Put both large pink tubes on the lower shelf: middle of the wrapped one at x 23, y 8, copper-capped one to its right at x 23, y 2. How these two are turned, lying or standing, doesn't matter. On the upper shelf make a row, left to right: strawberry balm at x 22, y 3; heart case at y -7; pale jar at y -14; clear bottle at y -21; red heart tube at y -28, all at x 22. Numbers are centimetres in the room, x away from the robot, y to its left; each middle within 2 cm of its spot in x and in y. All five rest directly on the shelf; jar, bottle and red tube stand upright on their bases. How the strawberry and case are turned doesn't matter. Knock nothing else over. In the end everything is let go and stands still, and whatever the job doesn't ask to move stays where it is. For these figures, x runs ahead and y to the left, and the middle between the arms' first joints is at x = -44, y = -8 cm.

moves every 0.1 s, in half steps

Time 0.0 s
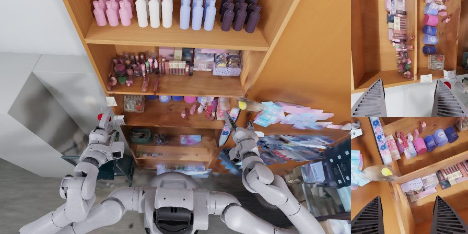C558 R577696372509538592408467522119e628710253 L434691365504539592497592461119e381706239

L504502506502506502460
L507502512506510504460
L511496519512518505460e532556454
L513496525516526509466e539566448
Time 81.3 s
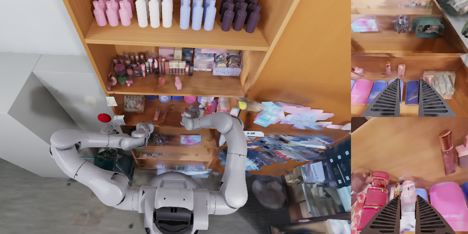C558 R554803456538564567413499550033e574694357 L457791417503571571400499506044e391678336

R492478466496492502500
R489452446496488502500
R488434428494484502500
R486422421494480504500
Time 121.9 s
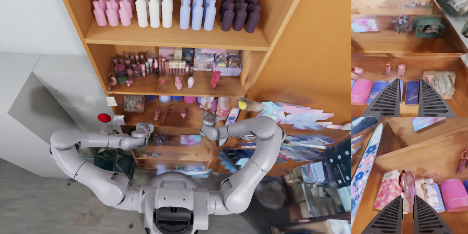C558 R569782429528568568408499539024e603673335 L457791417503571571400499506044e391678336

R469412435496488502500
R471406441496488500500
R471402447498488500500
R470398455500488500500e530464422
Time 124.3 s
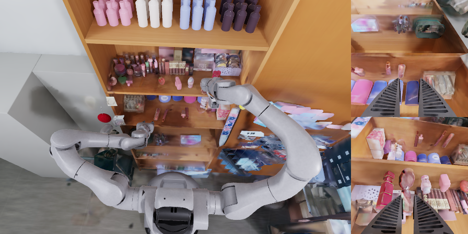C558 R544697426497568574400500496024e605648307 L457791417503571571400499506044e391678336

R502502532502496498500
R500504534
R500506534502496500500
R502504534
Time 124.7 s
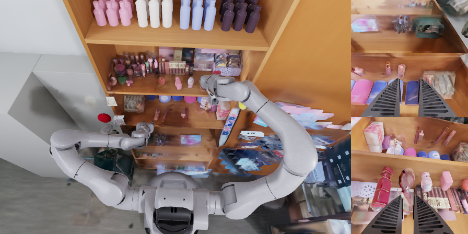C558 R544697432495567574400501493024e604649310 L457791417503571571400499506044e391678336

R502504532500496500500
R501502530
R503504524502498500500
R503508520
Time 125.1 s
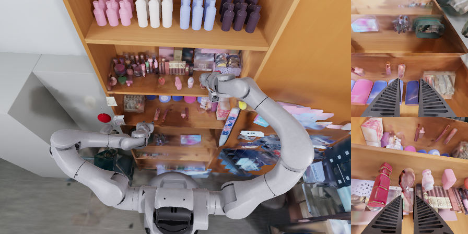C558 R544698437493566574400501490024e604650313 L457791417503571571400499506044e391678336

R501510518
R501512516
R501510516500498500500
R501508516
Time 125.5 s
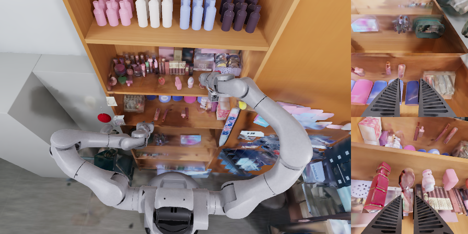C558 R543700439492566574401500489024e604651315 L457791417503571571400499506044e391678336

R503506516
R503506514
R503504514
R503502514
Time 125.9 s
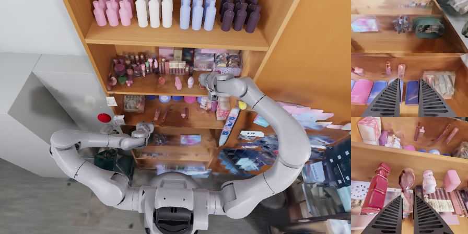C558 R543702440492567574401500489024e603651316 L457791417503571571400499506044e391678336

R503502512
R503502512
R503502512
R502504510502500500500
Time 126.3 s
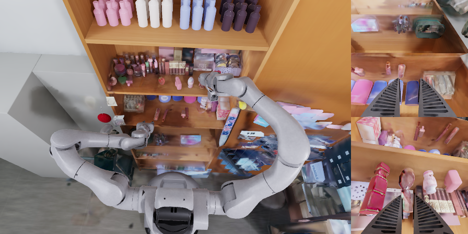C558 R543703441492567574401500489024e603652317 L457791417503571571400499506044e391678336

R502504510
R502506510
R502512508
R502512508
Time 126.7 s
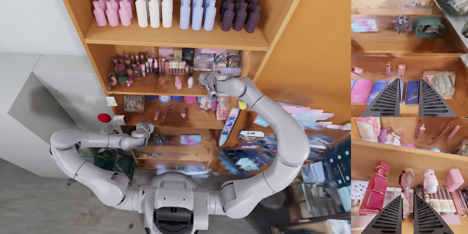C558 R543703442492566575401500489024e603652317 L457791417503571571400499506044e391678336

R500510506
R502512506
R502510506
R502508506
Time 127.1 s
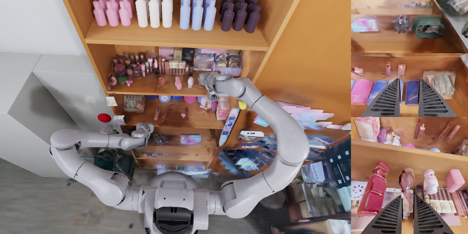C558 R543704443492566575401500489024e603653317 L457791417503571571400499506044e391678336

R504506504
R504506504
R504504504
R504504504
R504506504
R504506504
R504506504
R504506504
R504506504
